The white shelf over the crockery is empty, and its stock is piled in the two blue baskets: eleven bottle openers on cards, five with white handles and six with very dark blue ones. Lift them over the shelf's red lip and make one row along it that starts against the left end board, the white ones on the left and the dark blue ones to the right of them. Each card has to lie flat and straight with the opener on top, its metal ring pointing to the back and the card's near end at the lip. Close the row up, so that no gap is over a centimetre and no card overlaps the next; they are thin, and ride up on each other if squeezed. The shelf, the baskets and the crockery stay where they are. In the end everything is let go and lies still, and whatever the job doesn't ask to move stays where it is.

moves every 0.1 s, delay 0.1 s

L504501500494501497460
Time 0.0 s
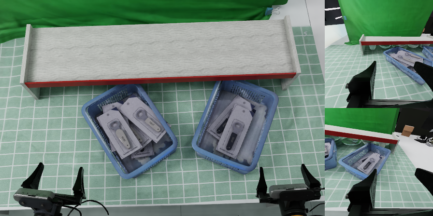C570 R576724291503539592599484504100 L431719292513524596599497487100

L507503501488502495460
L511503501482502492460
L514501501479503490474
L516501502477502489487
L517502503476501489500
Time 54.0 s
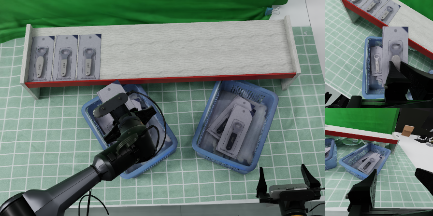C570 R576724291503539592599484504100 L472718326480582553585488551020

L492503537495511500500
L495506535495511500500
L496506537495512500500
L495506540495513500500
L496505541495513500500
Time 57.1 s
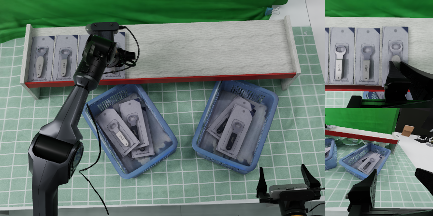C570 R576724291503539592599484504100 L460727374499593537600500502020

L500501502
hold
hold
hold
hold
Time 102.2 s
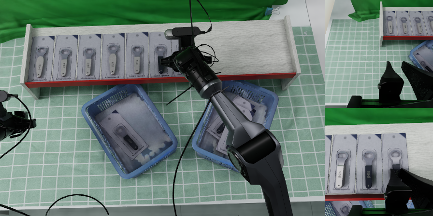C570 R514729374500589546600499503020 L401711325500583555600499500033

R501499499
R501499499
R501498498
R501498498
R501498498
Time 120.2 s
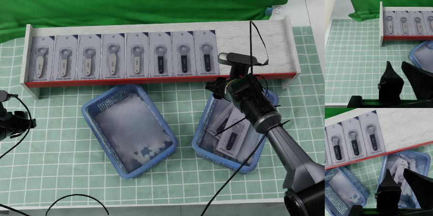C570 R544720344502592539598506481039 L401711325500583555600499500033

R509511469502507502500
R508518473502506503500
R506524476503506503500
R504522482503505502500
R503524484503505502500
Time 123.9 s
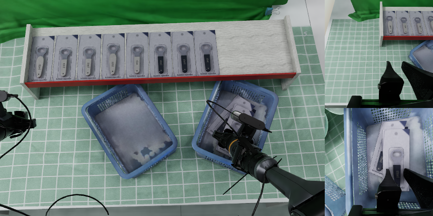C570 R551753319505590543590515459039 L401711325500583555600499500033

R500504498499500501495
R500504498499500501495
R500504498499500500491
R500504498499500500491
R501504498499500500491
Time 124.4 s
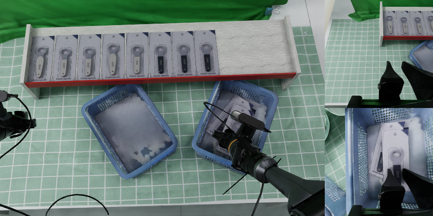C570 R551754319505590544590515459030 L401711325500583555600499500033

R501503498499501500491
R500493498499501501491
R500484499499500501491
R501470500499500500491
R501456505501501500491
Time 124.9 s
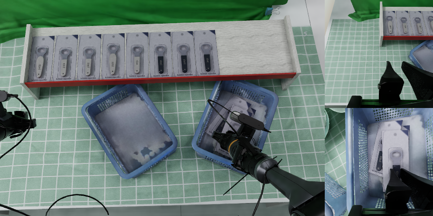C570 R550753318503591542590515460020 L401711325500583555600499500033

R501447508502500499495
R501444509502499499495
R502438508502494497495
R502432508503491496505
R502441506503490496500
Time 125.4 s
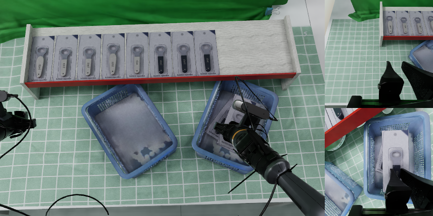C570 R550735321504590542592513464020 L401711325500583555600499500033

R502452504502492496500
R502469502501496498500
R502479501
R502485501
R502486501
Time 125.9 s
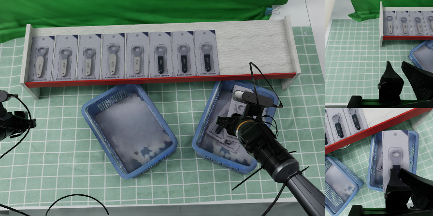C570 R550724322504590542596509472020 L401711325500583555600499500033

R501486501503500501500
R501486501503500501500
R501489501
R500493501
R500497501
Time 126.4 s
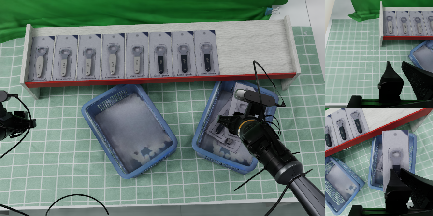C570 R550721322504590544596510472020 L401711325500583555600499500033

hold
hold
hold
R500499508500499500500
R500499516500498499500
R500500529500495498500
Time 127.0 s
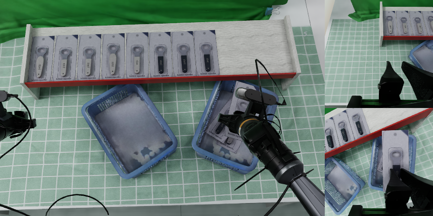C570 R550719323503589545596510472020 L401711325500583555600499500033

R500502537499493497500
R499503537500493497500
R498503539500493498500
R497503542500492498500
R497502544500492498500
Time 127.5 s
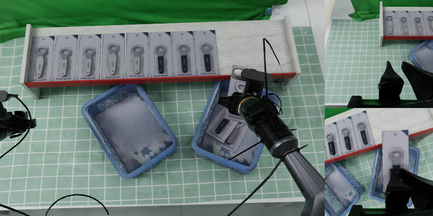C570 R551719337503589545598507480020 L401711325500583555600499500033

R497503544500492497500
R497504544499492497500
R498506542498492497500
R498507541497493497500
R497507541496493497500
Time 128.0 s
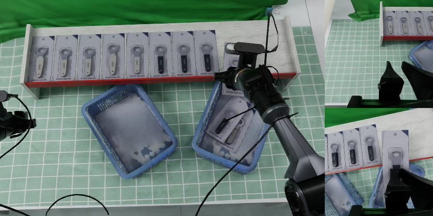C570 R549719356501589545600504491020 L401711325500583555600499500033

R497508539496493497500
R498507525497495498500
R500510520497496499500
R500512519496496499500
R500513519496496499500
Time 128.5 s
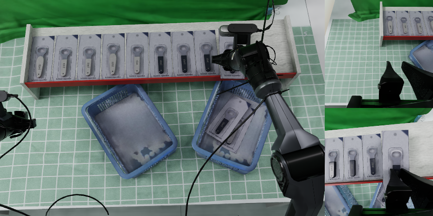C570 R549720370500591542600500499020 L401711325500583555600499500033

R500514516496497499500
R500512513497498499500
R500509509
R501510505498499499500
R501511503
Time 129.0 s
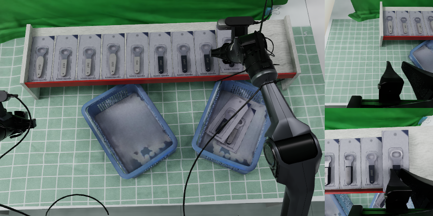C570 R549724376500592539600499502020 L401711325500583555600499500033

R502512502497499500500
R502513501
R502512501
R501509501
R500509501
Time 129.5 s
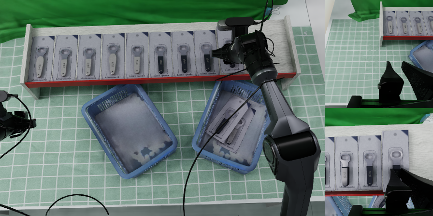C570 R550726376500593537600499503020 L401711325500583555600499500033

R499508500
R499508500
R499508500
R499508500
R499506501
R499504501
R499502501
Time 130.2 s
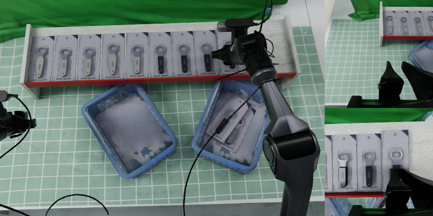C570 R550728376500593536600499503020 L401711325500583555600499500033

hold
hold
hold
R501500498
R501501496
R501501497
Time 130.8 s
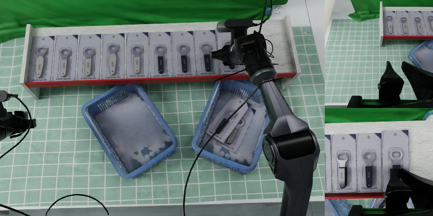C570 R550729376500593536600499503020 L401711325500583555600499500033

R501498499
R501499498
R501500498
R501500498
R501500498
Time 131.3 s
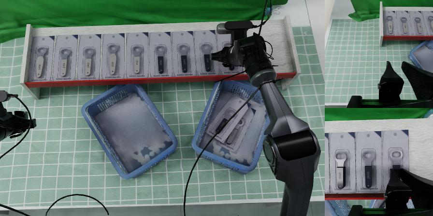C570 R550730376500593537600499504020 L401711325500583555600499500033

R501500498
R501500498
R501500498
R501500498
hold
hold
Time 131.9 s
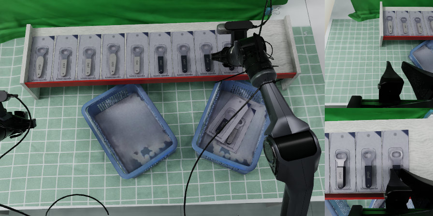C570 R550730376500593537600499504020 L401711325500583555600499500033

hold
hold
R501500499499500500514
R501499499499500500514
R500496500499501500508
R500492501
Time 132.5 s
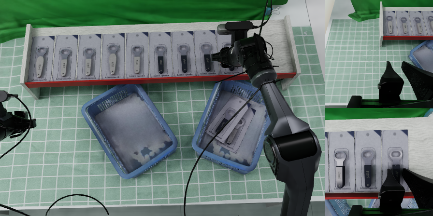C570 R550730375500593536600499503033 L401711325500583555600499500033

R500485501
R499480502
R498477500503501500500
R498475497506502501500
R496480483505508500500
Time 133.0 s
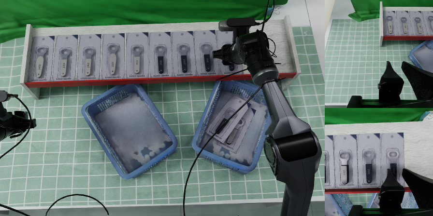C570 R551725374500593536600499502033 L401711325500583555600499500033

R494485470503513499500
R493491471502513498500
R492494469501513498500
R493495467501515499500
R494496468501515499500
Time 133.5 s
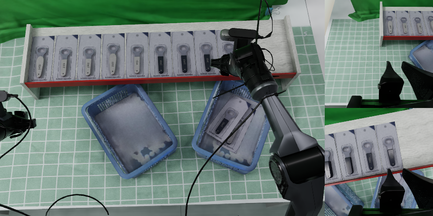C570 R549721361507593535599498485033 L401711325500583555600499500033

R494500466501515499500
R495504463500516499500
R496505467500515499500
R497514472497514499500
R498523475494513498500
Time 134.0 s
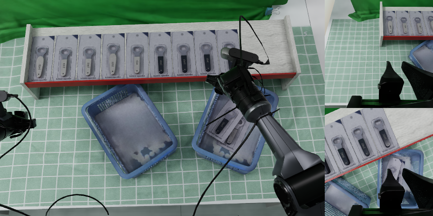C570 R546722346515594531593497463033 L401711325500583555600499500033

R498524479494511498500
R498529481492510497500
R499536483490510496500
R499534485490508496500
R499532485491508497500
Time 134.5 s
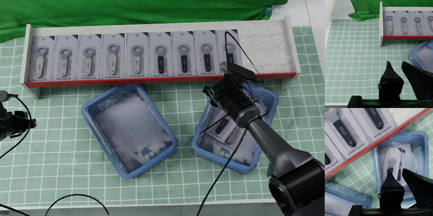C570 R546733338521596520586492450033 L401711325500583555600499500033

R498528486492507498500
R498525487493506499500
R497522489493505499500
R497518491494504499500
R497513493496503499500
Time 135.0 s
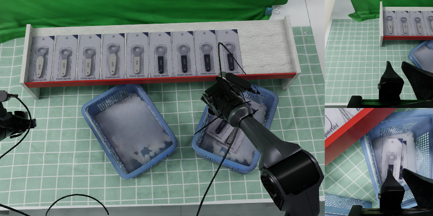C570 R546743334524597509581486443033 L401711325500583555600499500033

R498511493496502498500
R499511493496502498500
R499512493496502498500
R498512493496502499500
R498512493496502499500
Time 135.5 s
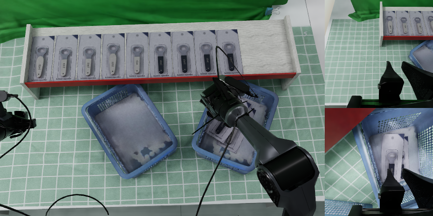C570 R545746332524597505579483441033 L401711325500583555600499500033

R498509494497502499500
R499507495
R499505496
R499504497
R498504497
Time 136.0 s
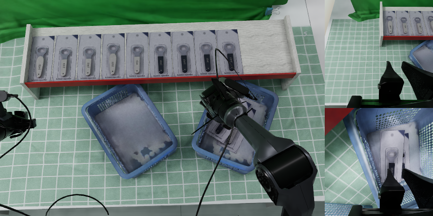C570 R545748331525597502577482439033 L401711325500583555600499500033

R498504497
R499503498
R500502499
hold
hold
hold
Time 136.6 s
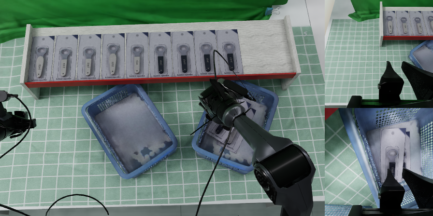C570 R545749330525597501577481440033 L401711325500583555600499500033

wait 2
R499506501
R499512502499499500500
R500516502
R500516502
R500515502
R501514503
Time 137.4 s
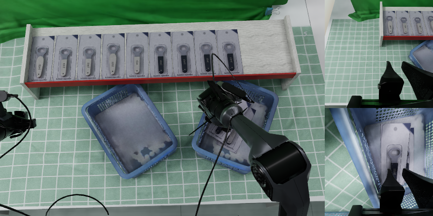C570 R545753330526596499577478440033 L401711325501583555600499500033

R501509503
R500506503
R500506503502499500496
R500505504
R501505504502499500491
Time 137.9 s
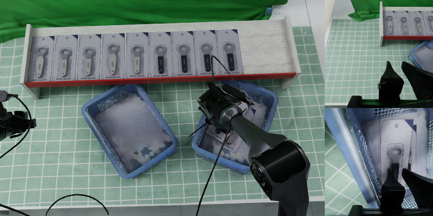C570 R545755329526597499577478440030 L401711325501583555600499500033

R501505503501499500491
R502504502501499500491
R502503500500499499491
R502495498500500500491
R502487498500500500495
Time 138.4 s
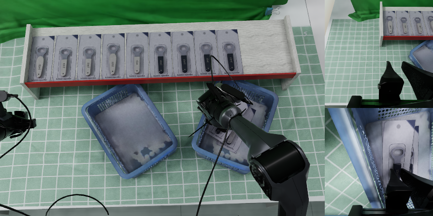C570 R545755330526597501578480440020 L401711325501583555600499500033

R503475495502500500495
R503463494504500501495
R502453493507500502505
R502449494509500503500
R502446495512500503500
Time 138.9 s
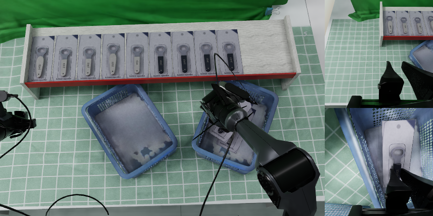C570 R546747328524597505578484439020 L401711325501583555600499500033

R501444496515500503500
R501441498518501503500
R500439500521501503500
R500448501518501502500
R500458501515501502500
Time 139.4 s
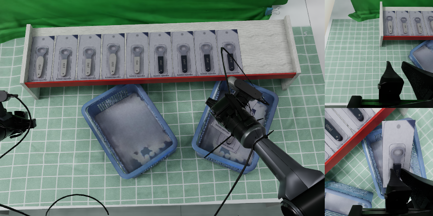C570 R546728328520595525578500438020 L401711325501583555600499500033

R500473501509501501500
R500482500505500501500
R500487500503500501500
R500487500
R500487499
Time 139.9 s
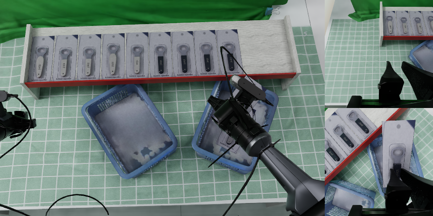C570 R546722328520592533578505438020 L401711325501583555600499500033

R500487499
R500490500
R500493500
R500496501
R500497501
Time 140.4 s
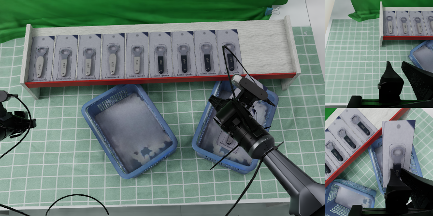C570 R546720328519592534578507438020 L401711325501583555600499500033

R500498501
hold
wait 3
R504499508500497500500
R507499516499494499500
R512500527498488499500
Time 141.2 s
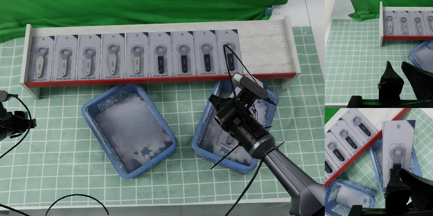C570 R546719329519592535579507439020 L401711325501583555600499500033

R516503535496485499500
R513505533496485500500
R512505535497484500500
R513505537498483500500
R512505537498484500500
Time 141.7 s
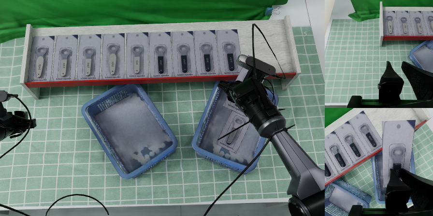C570 R553718341515592535589503454020 L401711325501583555600499500033

R512505538499483500500
R512504540499483500500
R511504538500484500500
R512505539500484499500
R512505539501483499500
